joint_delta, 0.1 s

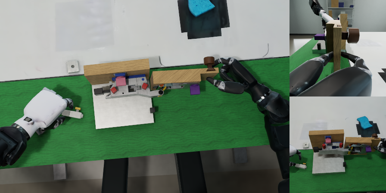R joints -31 -32 23 34 39 -10 30, 507 -168 86, -2 100 0, 100 2 1, 13, tips 6 99 171, 8 132 184, -6 94 121, -25 98 124, -43 98 120. L joints -81 69 -116 -12 -5 5 18, 419 235 66, -13 -26 -96, 80 -60 5, 28, tips 5 116 163, 5 168 168, 14 113 108, 34 116 106, 51 119 104. Camera 306 23 1218, 13 -1 -99, -5 -100 0

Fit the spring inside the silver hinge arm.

R500500500500500500500487t500500500i500499500l500500500 L557515537505440522533507t500500500i500499500
